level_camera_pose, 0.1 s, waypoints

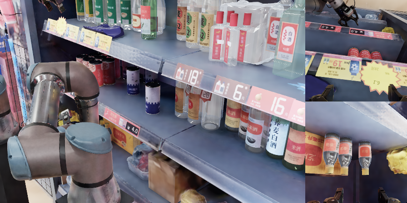R -348 782 1488, 17 29 94, -98 0 18, 59. L -416 217 1475, 35 87 36, -75 3 67, 88. Camera 947, 0 40 92, 100 0 0
R413695622517529594402500518059 L396554619535587536425503567088

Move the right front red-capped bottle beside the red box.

R416682602518530593402500519060
